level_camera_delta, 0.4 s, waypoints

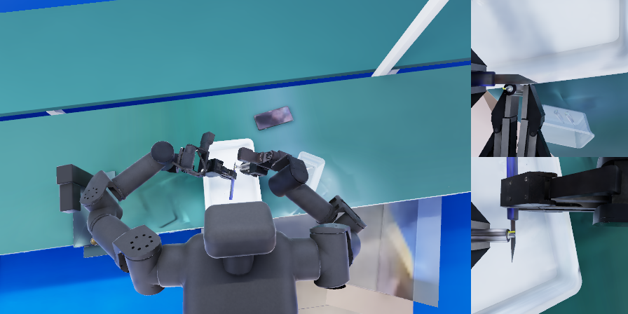R 27 1170 324, -56 82 8, 13 0 99, 13. L -24 1157 289, 73 67 -14, 67 -74 -6, 15. Camera 1298, -1 95 30, 100 1 0

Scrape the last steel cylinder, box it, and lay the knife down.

R500500500500500500487 L498499486500502500485
